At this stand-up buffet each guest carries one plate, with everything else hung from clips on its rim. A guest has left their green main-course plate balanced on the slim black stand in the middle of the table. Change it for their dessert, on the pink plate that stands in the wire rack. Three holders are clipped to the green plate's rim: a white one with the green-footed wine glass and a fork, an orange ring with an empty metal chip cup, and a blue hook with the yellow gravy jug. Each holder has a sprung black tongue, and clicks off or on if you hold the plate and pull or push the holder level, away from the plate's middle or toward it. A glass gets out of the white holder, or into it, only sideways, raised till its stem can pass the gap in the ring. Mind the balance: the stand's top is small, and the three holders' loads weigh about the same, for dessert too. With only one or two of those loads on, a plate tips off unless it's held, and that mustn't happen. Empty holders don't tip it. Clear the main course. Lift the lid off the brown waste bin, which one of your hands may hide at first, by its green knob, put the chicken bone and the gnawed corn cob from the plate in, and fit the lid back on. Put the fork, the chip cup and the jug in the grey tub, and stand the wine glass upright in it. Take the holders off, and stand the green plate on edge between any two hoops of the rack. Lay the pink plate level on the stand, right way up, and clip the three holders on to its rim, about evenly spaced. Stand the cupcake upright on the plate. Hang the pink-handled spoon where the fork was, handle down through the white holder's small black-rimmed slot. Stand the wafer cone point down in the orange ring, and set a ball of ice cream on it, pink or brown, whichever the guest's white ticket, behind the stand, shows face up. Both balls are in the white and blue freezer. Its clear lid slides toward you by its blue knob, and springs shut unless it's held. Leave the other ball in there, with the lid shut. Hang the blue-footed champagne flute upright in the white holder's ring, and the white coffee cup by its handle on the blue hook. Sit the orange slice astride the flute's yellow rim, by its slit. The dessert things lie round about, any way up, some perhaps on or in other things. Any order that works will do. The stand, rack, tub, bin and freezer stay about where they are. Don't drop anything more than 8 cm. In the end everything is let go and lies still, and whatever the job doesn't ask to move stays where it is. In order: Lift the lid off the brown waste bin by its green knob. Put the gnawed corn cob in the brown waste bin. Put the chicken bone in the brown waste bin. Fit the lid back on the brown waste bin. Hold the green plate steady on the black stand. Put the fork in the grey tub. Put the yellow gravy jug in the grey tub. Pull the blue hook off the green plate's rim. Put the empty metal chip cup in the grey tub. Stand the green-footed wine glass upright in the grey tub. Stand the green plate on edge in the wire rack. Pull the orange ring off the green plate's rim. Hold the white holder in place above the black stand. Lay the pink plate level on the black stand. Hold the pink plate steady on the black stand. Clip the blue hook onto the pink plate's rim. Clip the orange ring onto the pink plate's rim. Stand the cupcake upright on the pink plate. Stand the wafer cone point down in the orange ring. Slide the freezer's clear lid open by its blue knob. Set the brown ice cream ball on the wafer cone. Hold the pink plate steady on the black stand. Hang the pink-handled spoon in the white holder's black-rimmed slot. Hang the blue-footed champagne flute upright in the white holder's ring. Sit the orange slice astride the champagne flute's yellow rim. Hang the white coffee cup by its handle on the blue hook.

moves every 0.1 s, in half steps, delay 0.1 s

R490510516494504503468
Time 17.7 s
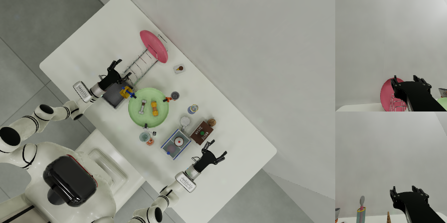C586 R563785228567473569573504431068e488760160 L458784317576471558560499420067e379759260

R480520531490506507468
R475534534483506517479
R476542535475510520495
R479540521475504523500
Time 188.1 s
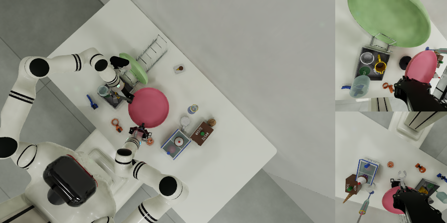C586 R475805248511593534405501530012e508700202 L461809280526589463586462467004e400703296

R499500499500500500508
hold
hold
hold
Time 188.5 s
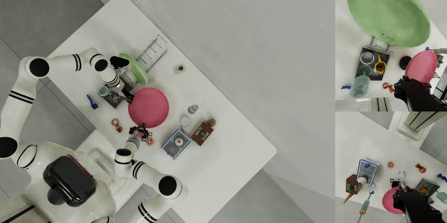C586 R475805248512593534405501530021e508699202 L461809280526589463586462467004e400703296

R500484494
R497466489
R500462492500510506500
R506468492501520510500
R510480496503528514500 L500500500500498500514
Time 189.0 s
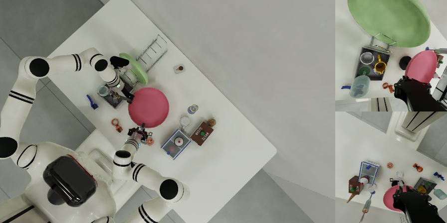C586 R475799246510594534406498535021e509696200 L461809280526589463586462467004e400703296

R511492500503532517500 L500500500500498500512
R511498503504534518500 L494484508500500500509
R510498501504534518500 L489468517
R508498500503530517500 L477448514501494501500
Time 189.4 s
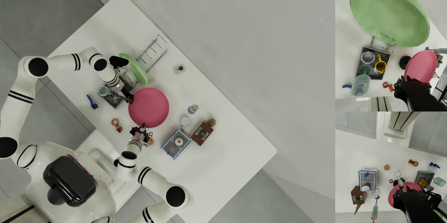C586 R476797246507594534418486555021e513696196 L460807280526589463587462468014e398701297

R508498500503526514500 L470438507501488504500
R508498500501522513500 L470442510503488506500
R507498501503520511500 L469444509504484504510
R507498501503522511500 L462440501503482506510
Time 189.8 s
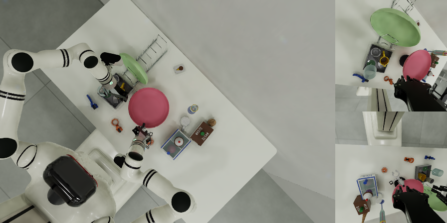C586 R478797246503594535432477569021e516698191 L454796281525590465590465475016e392690298

R504498501503522511500 L456438501504482507507
R503498500501514507500 L475458506504488504500
R503498500501512507500 L473460504504488504500
R504498501503518511500 L463450500501484507500
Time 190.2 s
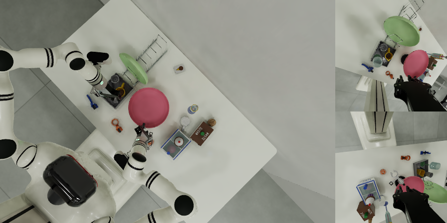C586 R479796247502593536443472577021e518699189 L447786280525592470594469485024e385677296

R506498500501522513500 L459440499501482507500
R506498500501514507500 L475458500503488503500
R504498501501514507500 L472458500504488504500
R504498501503520511500 L463448500503482508500
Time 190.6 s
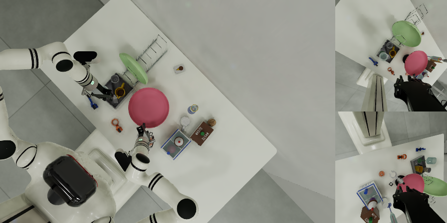C586 R480796247500593537457467584021e520701185 L439776280524593474597474496024e378667291

R504498501504522513500 L459440499503482508500
R504498501501512507500 L475462500503490503500
R504498501501518510500 L469470497506486506500
R508496503504530516500 L453464496510476513500
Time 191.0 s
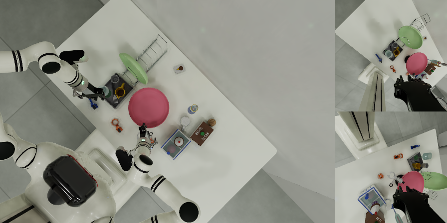C586 R481795247498592539473462589021e521703182 L432767279521595478598480508024e372659286

R510498501504534518500 L455482497516478513500
R510498501503534517500 L463506500521480513500
R508498500503532517500 L472536497525484514500
R508500500504530516500 L480556497527488513500
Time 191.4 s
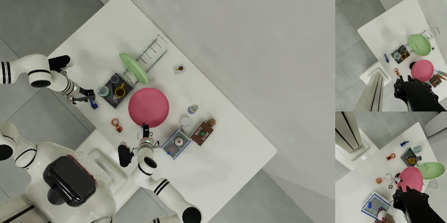C586 R482795248496591541498459591021e523705178 L424767278514599492597488523024e370654281

R507500499504520510500 L489542494517496508500
R504500501503518508500 L490544496516498510500
R506502503501524513500 L489562500521490513500
R504504501503520511500 L487558493518498513500
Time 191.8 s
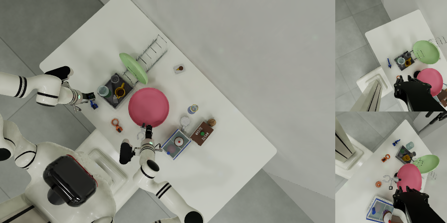C586 R484795248496590544517457589021e524708174 L422777279507599508594491532024e384652278

R504504499503520511500 L487556493518502513500
R501504501503524514500 L484564496521494516500
R501504501503520511500 L484556493518500516500
R503504500503520511500 L486558494520498514500
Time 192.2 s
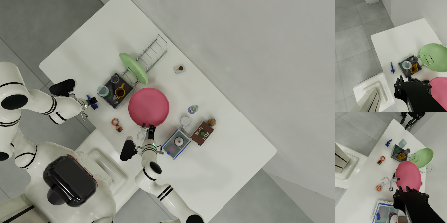C586 R485795248495588547536458583021e524712171 L419789278497598522593495537024e411657270

R503504500503526514500 L484566496521492516500
R503504500503520511500 L484558493517498514500
R501504499503520511500 L482558496517492514500
R503504500503526514500 L480566497521490516500
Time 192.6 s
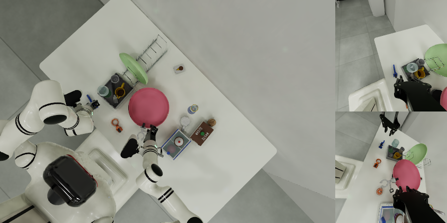C586 R486796248496587549553460575021e524716168 L417801278487593535591497542024e429672261

R501506501503520511500 L482558493518490513500
R501504501503520511500 L479558493518490516500
R503504500503524514500e497516489 L480564497523486514500
R503504500500520511500 L480558492517488511500
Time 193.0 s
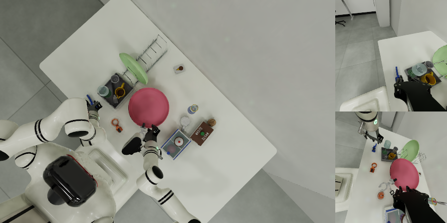C586 R487797249496585552569464563021e523720165 L415813278475585547587498549024e438691252

R503504500501524513500 L480546492514492511500
R506504503504532516500 L486542497516492510500
R504508499504532518500 L487526496507496507500
R504506501504532518500 L490508499e494518514
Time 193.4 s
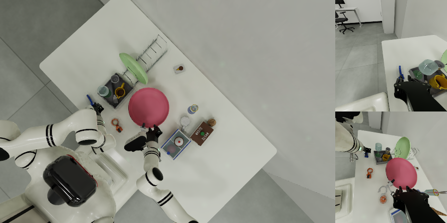C586 R489798249498584554584471547021e522724162 L412822277467578553584498554024e440706246

R504506501504534518500 L497498503e496508521
R501506501504532518500
R503508500503532517500
R504506501503534517500
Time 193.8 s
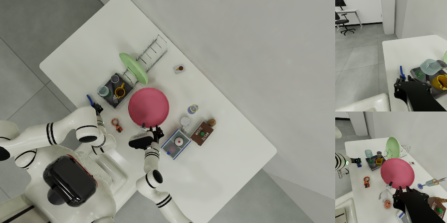C586 R491799249502582557597484520021e518732158 L411823276466577553584499554024e439708249

R503506503504534518500
R504506501504534518500 Le496508518
R504506501504534518500 Le493510521
R501506501506532517500
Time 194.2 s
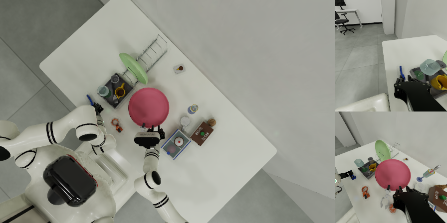C586 R492800250505581558600495497021e515738156 L412823277466577554584499554024e439709250

R501506501504532518500
R504506501504534518500e480524497
R506504503504534518500
R506506500503532517500
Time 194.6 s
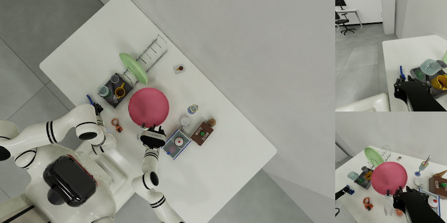C586 R494801250510580559595511470021e509745155 L412823277466577554584499554024e438709251

R506506503504534518500 Le493510518
R504506501504534518500 Le493510521
R504506501504534518500
R504506501504534518500
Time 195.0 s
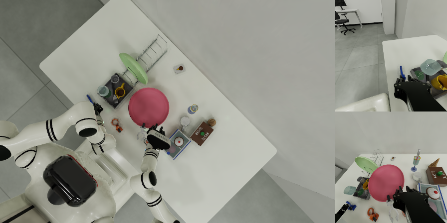C586 R496802250514580558582524447021e504750155 L411823277466577553584499554024e438710253

R504506501503534517500
R504506501503534517500
R500504503503526514500
R500504503503518511500 Le493510516
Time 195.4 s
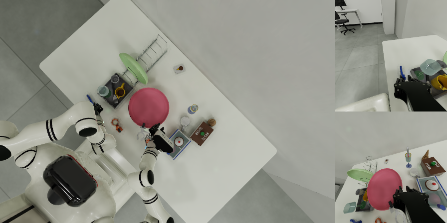C586 R497803250518581556566533432021e499754157 L411823277466577554584499554024e438710253

R501502501503510506500 Le493510516
hold
hold
R496498501
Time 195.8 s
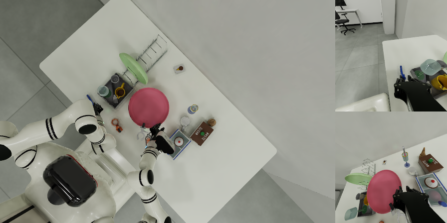C586 R498804250519581556560536428021e496755157 L411823277466577553584499554024e437711255

R496498501
hold
hold
hold
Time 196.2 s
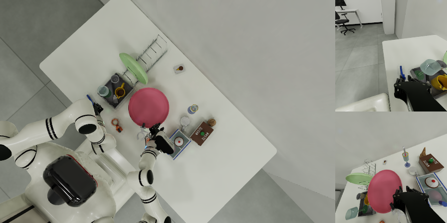C586 R497803251519580556560536429021e496756157 L411823277466577554584499554024e437711255

hold
R504510510 L494510506501502499500
R506520520497500500500 L490522513501504499500
R506522523 L486526514
R503520523 L489524514
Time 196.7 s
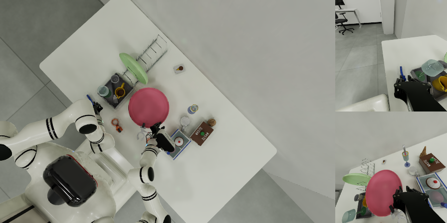C586 R498806252519581555560535428021e496756158 L410825279467577555585498553024e436713256

R503514514 L493516510
R501508510e514490508 L494510503e490518516
R501504507500498500487e516490507 L497508503499502501489e489518517
R507504504499498499487 L497506503500500500489
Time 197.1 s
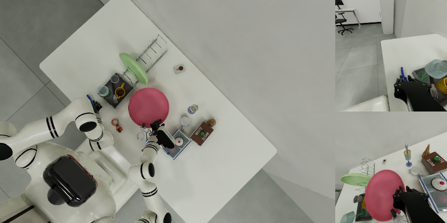C586 R498809255518581555560535428017e497755160 L409828280467577554585499553021e435716257

R504502504499500499483 L500504503500500500479
R501500504501500499491 L501502501500500500485
L500500500500500500489
L500500500500500500490
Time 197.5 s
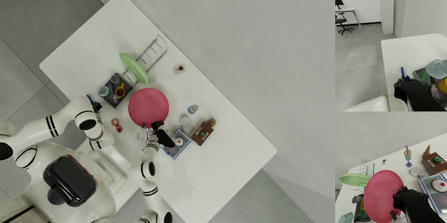C586 R499810255519581555560535428005e497755161 L409829281467577554585499553011e434717258

L500502500500500500490
L500492500
L500482500
L501474501
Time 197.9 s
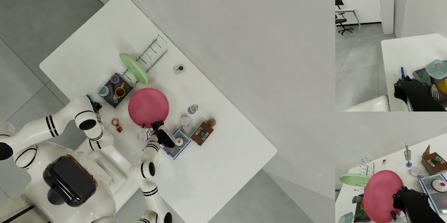C586 R499810256519581555560535428005e497755160 L409827280467577554585499553011e434716259

Re511492503 L503472503e497484517
Re511492503 L501474501e496488518
R504498499 L499480501
L499484501
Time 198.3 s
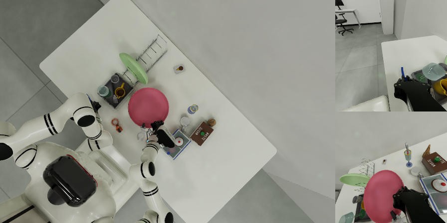C586 R498810256519581555560535428005e498754161 L409823280467577554585499553011e434713261

L503488503
L501488501
L500486500
L500484500
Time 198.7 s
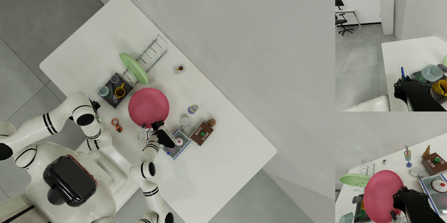C586 R499810255519581555560535428005e498754160 L409821281467577554585499553011e434711262

L501488501
L501494501
hold
hold
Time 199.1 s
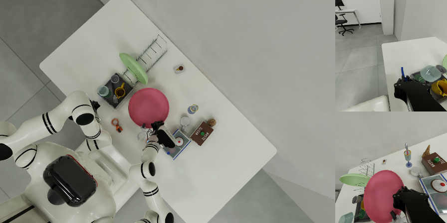C586 R499810255519581555560535428005e498754160 L409819281467577554585499553011e434708263

hold
L508476503496504501490
L517456506492508500490
L533428513484510499490
L542406514479514501490
L548394520479512499490
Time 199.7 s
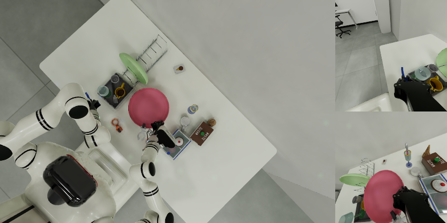C586 R499810255519581555560535428005e499754160 L413808281470582549589506546011e432696268

L545394517480512497490
L544394518480512497490
L545396517477512497490
L551406517482512496490
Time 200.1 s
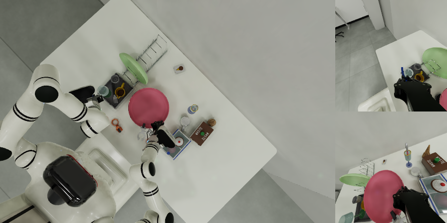C586 R499810255519581555560535428005e499754160 L423784285475590537594514530011e418674278

L558416515483514494490
L565434511487520493490
L571446511490522490490
L572464507493524490490
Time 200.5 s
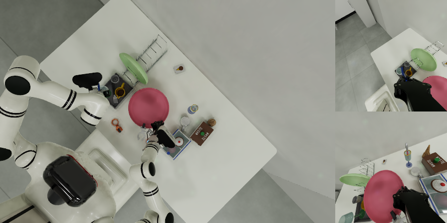C586 R499810255519581555560535428005e499754160 L434771287482593531598513516011e409666280

L572476507496522490490
L555486504497520492490
L558494501497520492490
L568496500499524490490
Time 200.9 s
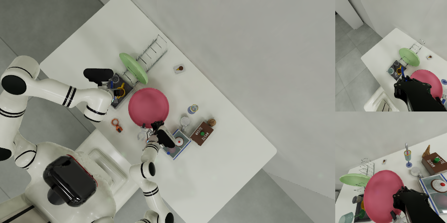C586 R499810255519581555560535428005e499754160 L447766288493595530600507499011e408665280

L565498500499522490490
L561500496497520492490
L568504494497522492490
L566504493497522492490
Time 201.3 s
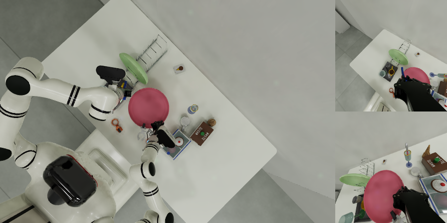C586 R499810255519581555560535428005e499754160 L461766288504596529599501483011e411667280

L566508490497520492490e521510490
L569510487497520492490e525514489
L572510484497520492490
L571512483497520492490
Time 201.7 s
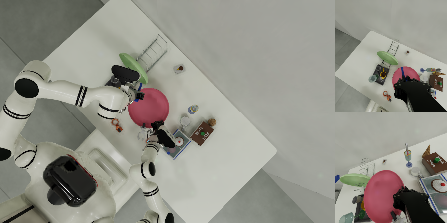C586 R499810255519581555560535428005e499754160 L475767286514596525594494468011e415670279

L569516482497518492490
L571516480497518492490
L544512487499512496490
L544512487499512496490
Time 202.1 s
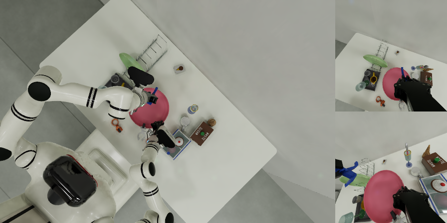C586 R499810255519581555560535428005e499754160 L489769283523595521589488456011e420675277

L559514486499518493490
L571516480497520492490
L541512487499512496490
L542516486500514494490
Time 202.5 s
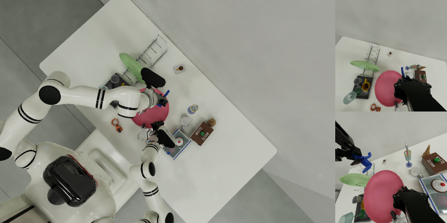C586 R499810255519581555560535428005e499754160 L501771280530594517582484445011e425681274

L558522484500522492490
L552522484500518492490
L542532489504520493490
L547540490507528490490
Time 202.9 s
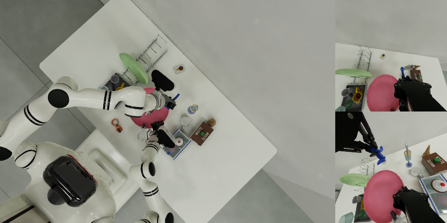C586 R499810255519581555560535428005e499754160 L511775278538591514571481432011e428687273

L535550493510530490490
L521554499514530491490
L510560501517532491490
L504562501517534491490
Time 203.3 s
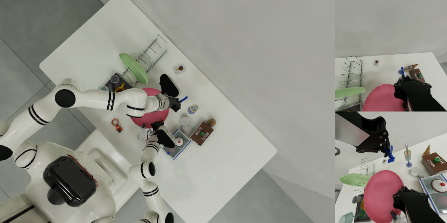C586 R499810255519581555560535428005e499754160 L517783278547587513555483418011e429693274

L503562503517534491490
L503556503514528491490
L499538499510518496490
L500532497508516497490
